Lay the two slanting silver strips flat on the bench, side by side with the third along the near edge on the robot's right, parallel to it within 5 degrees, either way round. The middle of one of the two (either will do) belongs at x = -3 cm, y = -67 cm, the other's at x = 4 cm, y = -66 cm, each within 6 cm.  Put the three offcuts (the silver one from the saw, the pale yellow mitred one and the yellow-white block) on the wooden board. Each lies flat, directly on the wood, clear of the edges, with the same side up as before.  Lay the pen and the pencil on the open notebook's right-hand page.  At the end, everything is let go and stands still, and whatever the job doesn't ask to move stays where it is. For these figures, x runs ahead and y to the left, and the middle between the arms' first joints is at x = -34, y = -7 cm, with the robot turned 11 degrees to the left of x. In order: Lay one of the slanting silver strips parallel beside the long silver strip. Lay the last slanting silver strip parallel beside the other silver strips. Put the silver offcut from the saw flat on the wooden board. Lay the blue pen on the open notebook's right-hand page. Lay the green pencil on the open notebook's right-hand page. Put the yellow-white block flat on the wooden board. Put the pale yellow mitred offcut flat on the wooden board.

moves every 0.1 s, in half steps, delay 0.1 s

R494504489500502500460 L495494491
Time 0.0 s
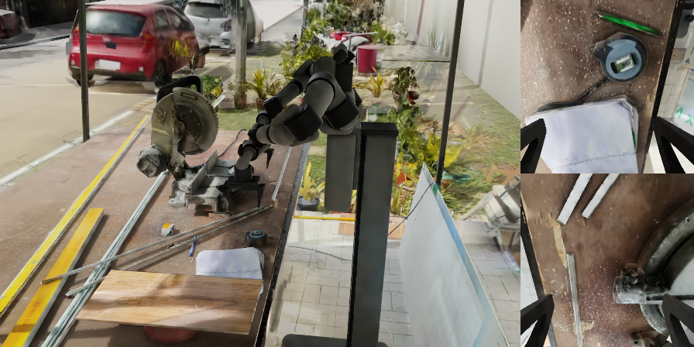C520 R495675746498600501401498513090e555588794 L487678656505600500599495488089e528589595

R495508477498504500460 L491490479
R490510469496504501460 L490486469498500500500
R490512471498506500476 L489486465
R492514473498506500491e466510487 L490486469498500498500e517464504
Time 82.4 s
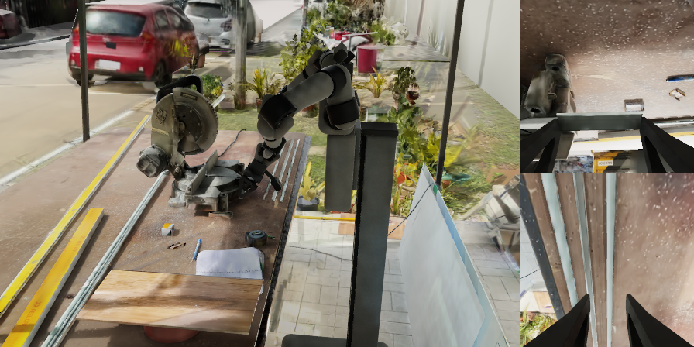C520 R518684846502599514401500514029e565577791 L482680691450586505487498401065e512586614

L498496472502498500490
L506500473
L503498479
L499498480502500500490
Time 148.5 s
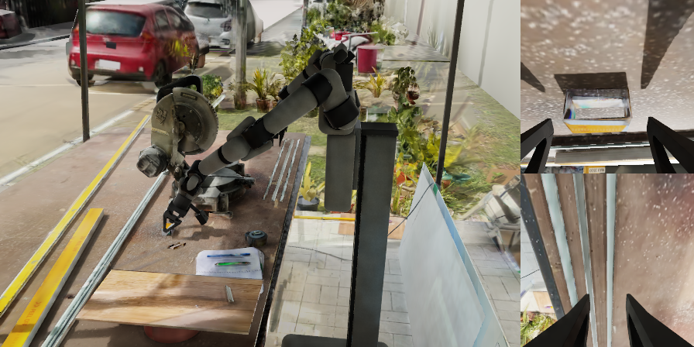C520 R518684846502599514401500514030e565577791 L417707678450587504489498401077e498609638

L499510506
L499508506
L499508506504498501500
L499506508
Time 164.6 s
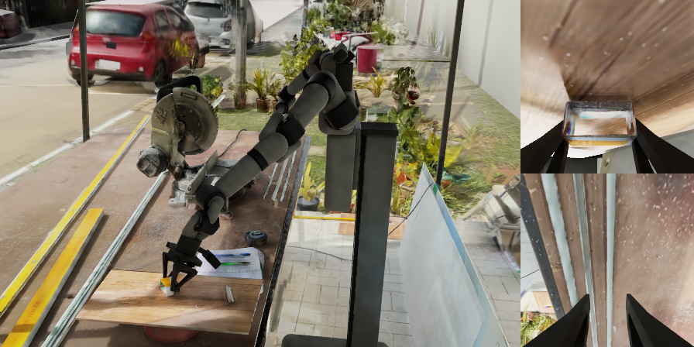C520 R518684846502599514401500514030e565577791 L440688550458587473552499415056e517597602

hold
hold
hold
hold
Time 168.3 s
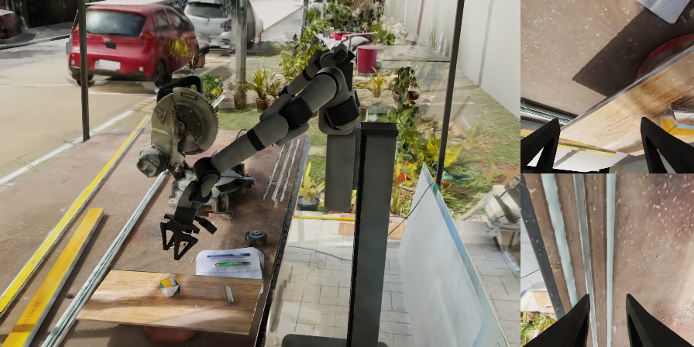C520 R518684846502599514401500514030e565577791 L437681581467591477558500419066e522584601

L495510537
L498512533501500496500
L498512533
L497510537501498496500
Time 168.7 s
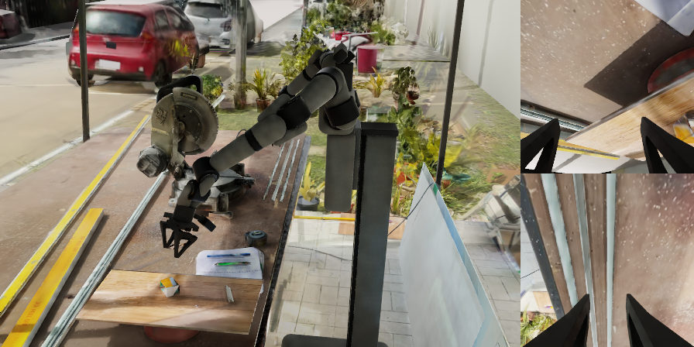C520 R518684846502599514401500514030e565577791 L436683587468592478558501419066e521585602

L498508529
L496508529
L498508529502498498500
L499512536
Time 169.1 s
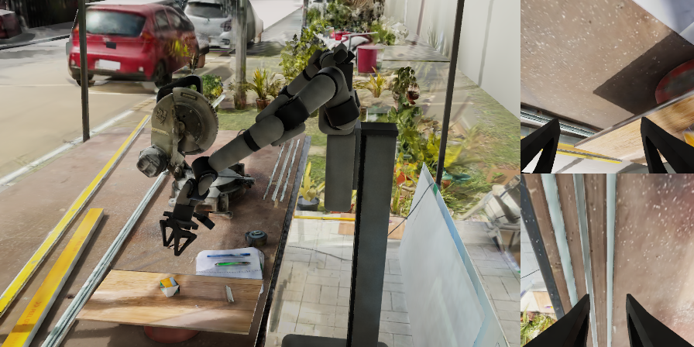C520 R518684846502599514401500514030e565577791 L435684591469592478559500420066e520585603

L497512537501498496500
L499512535
L497510535502498498500
L499512535504498497500
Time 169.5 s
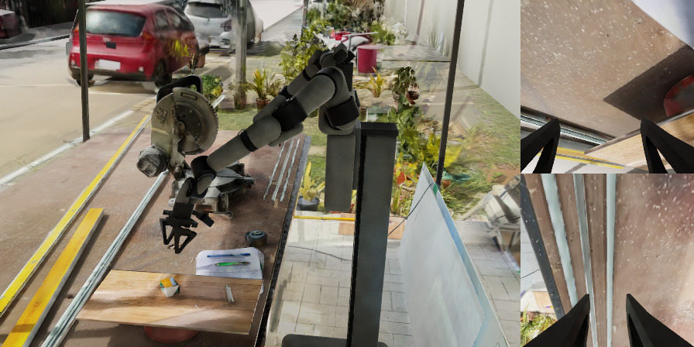C520 R518684846502599514401500514030e565577791 L434686598471593479561501420066e519586604

L500510526
L500510528
L500512530501498496500
L499512538
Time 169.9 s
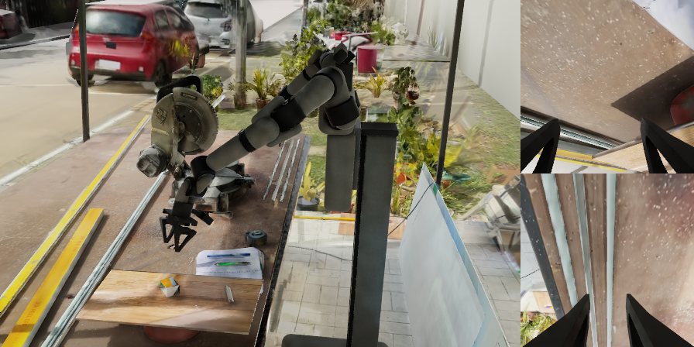C520 R518684846502599514401500514030e565577791 L434687602472594479561501421066e518587605

L499514536501500496500
L497510535501498496500
L497512537
L495510537502498498500
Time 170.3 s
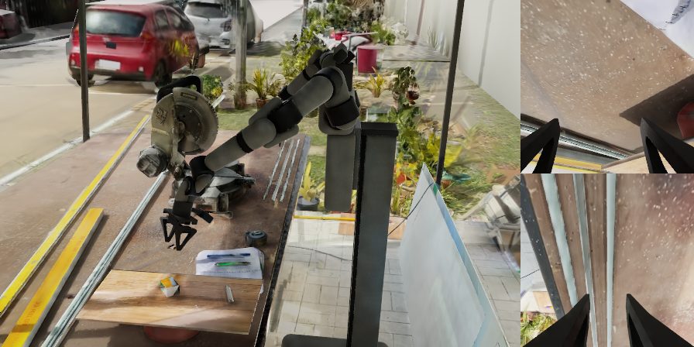C520 R518684846502599514401500514030e565577791 L433689608474595480562500422066e516588606

L498508529
L498508529504500497500
L498508531504498497500
L499512536
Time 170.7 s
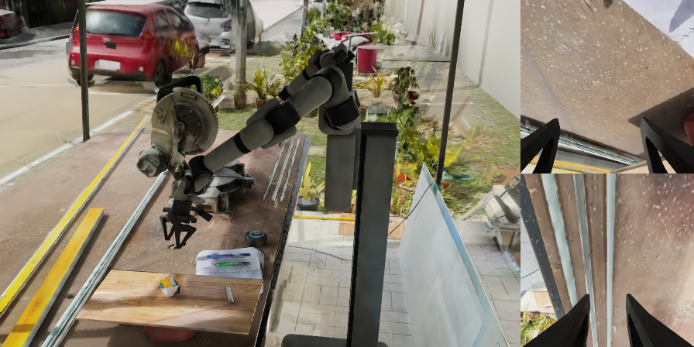C520 R518684846502599514401500514030e565577791 L433690612475595481562501422066e515589607

L499512536501498496500
L499512538
L497510537501498496500
L496510533
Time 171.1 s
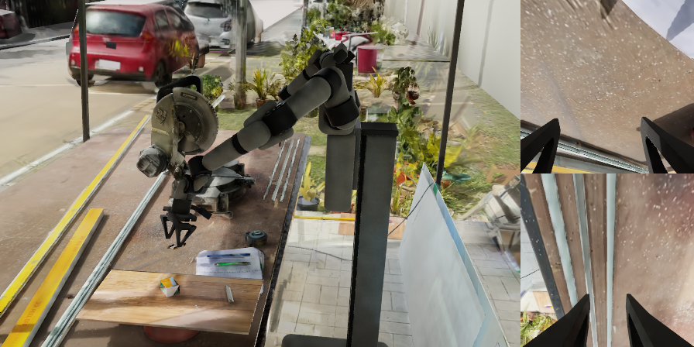C520 R518684846502599514401500514030e565577791 L432692619477596482563500423066e513591609

L498508527502498498500
L499508524
L500508526502496498500
L498510533503496495500
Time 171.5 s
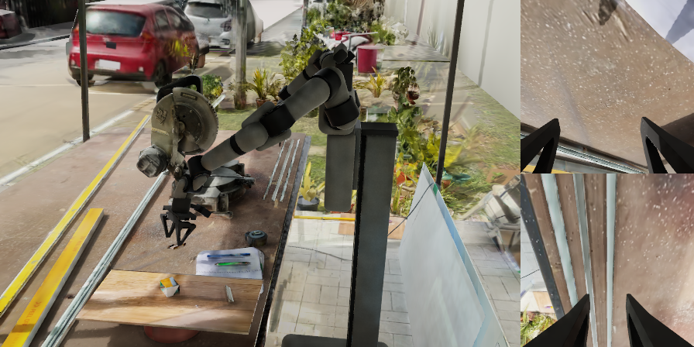C520 R518684846502599514401500514030e565577791 L432693623478596482564500423066e511592611

L497512537
L499512535
L500512528501498496500
L500510530501496496500
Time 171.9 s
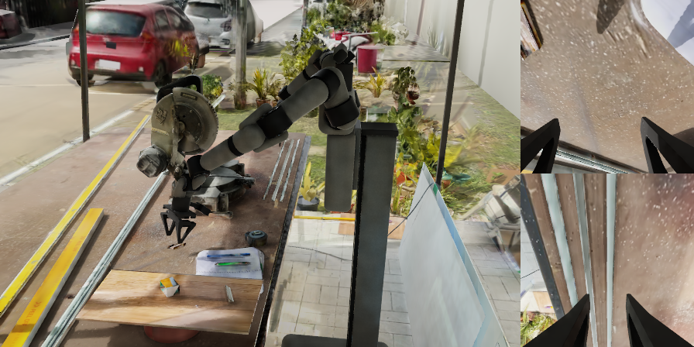C520 R518684846502599514401500514030e565577791 L431695630480597484565501424066e509594613

L497508525
L497508525502498498500
L498510527501498496500
L498510529
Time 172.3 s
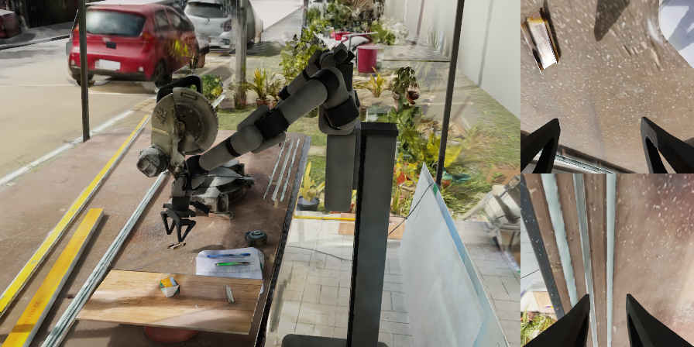C520 R518684846502599514401500514030e565577791 L430696634481597485565501424066e508595615

L498510533501498496500
L500510528
L499508524502496498500e495516505
L501508520
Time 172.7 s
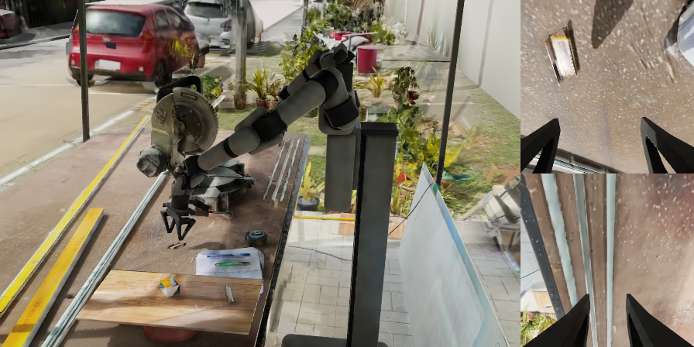C520 R518684846502599514401500514030e565577791 L430697640483597486566500425066e506597617

L503510520501498496500
L503510520
L498504514
L499504510
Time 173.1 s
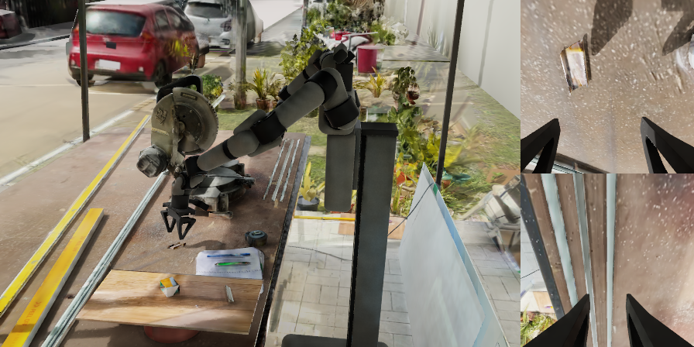C520 R518684846502599514401500514030e565577791 L430699644485598487567501426066e505599618

L499504508
L500506512
L500506512500498498500
L499504508
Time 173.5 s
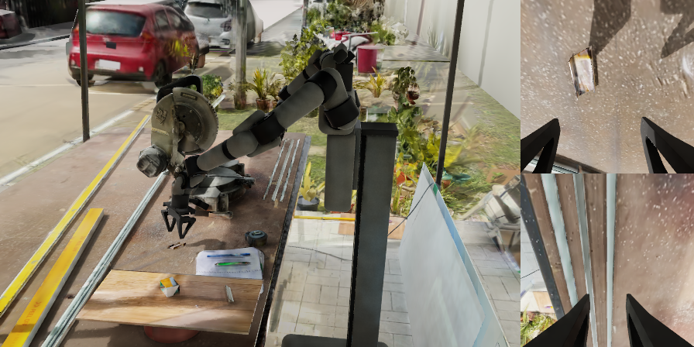C520 R518684846502599514401500514030e565577791 L429699646485598487567501426066e504600619

L499504508
L499504510500498498500
L499504510
L499504508
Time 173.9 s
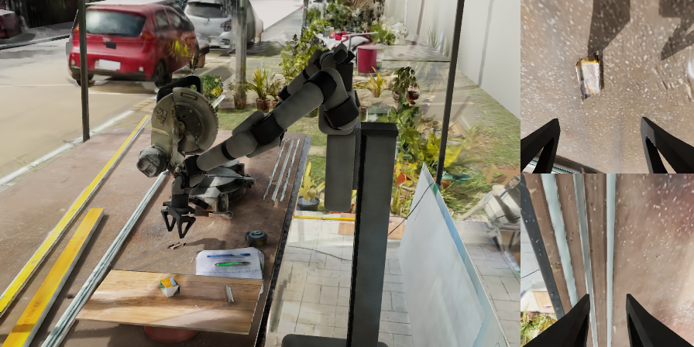C520 R518684846502599514401500514030e565577791 L429700648485598487567500426066e504601620

L499506508
L501506510502498498500
L501504510
L499504508
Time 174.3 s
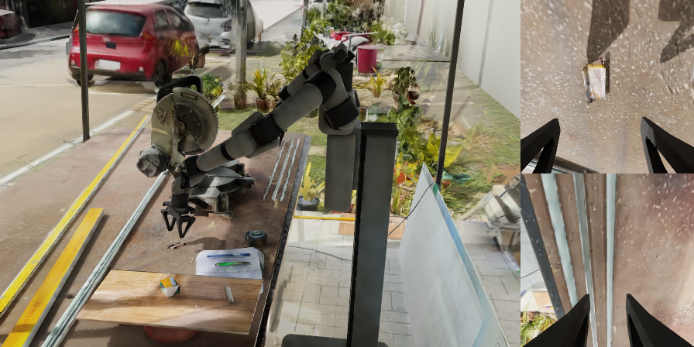C520 R518684846502599514401500514030e565577791 L429700650485598488568501426066e503602621

L499504510
L501504508
L503502504
hold
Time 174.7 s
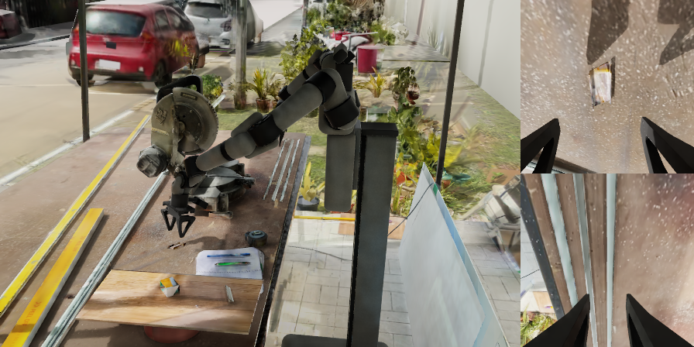C520 R518684846502599514401500514030e565577791 L429700651486598488567501426066e503602622

hold
hold
L504512499500498498486
L504520499500498498486
L504524499500498498492
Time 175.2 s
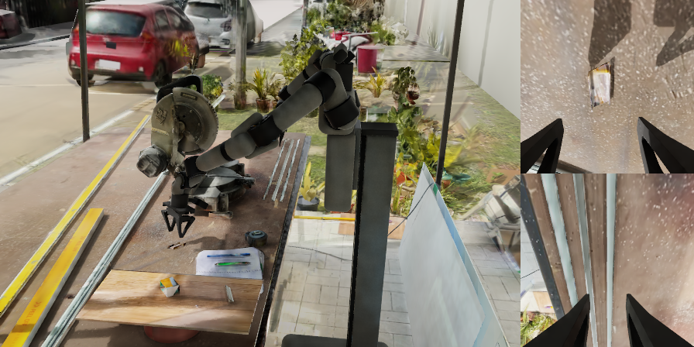C520 R518684846502599514401500514030e565577791 L429702651487598488568500427056e503603622

L502520502
L498514502
L498514500
L498510500
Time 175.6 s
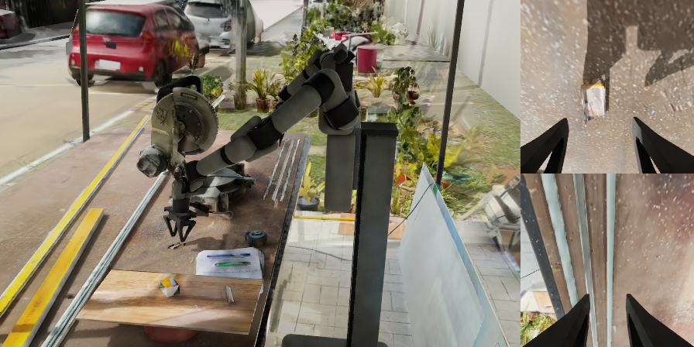C520 R518684846502599514401500514030e565577791 L430705651489599487569499428052e502605623

L496510503
L495510505
L495510505
L493510505
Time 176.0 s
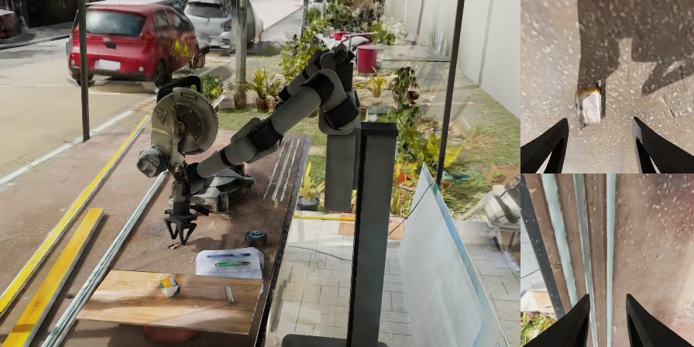C520 R518684846502599514401500514030e565577791 L431708650489598486569498428052e502606623

L493508505
L493508507
L495510507
L495510505
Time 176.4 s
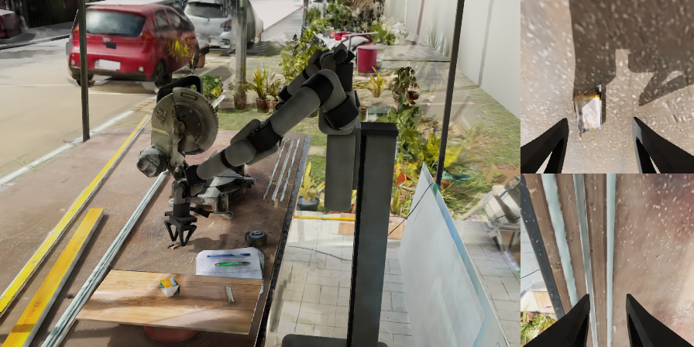C520 R518684846502599514401500514030e565577791 L431709650489598486569498428052e502608624

L495510505
L495510505
L495510507
L495508509
